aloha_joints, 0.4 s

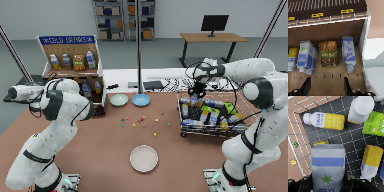R joints -2 -3 9 -125 9 123 27, 522 -434 269, 0 13 -99, -43 -89 -12, 49. L joints 98 -50 -68 -143 -113 119 -81, 577 678 349, 82 -9 -56, 13 99 4, 65. Camera -361 8 996, 79 -3 -61, -4 -100 0
[1.713, -0.868, -1.186, -2.503, -1.969, 2.068, -1.421, 0.73, -0.034, -0.060, 0.150, -2.175, 0.163, 2.145, 0.472, 0.56]

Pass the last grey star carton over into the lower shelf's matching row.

[1.382, -0.958, -0.956, -2.586, -1.788, 1.864, -1.499, 0.90, -0.004, -0.144, 0.148, -2.129, 0.527, 2.017, 0.619, 0.10]
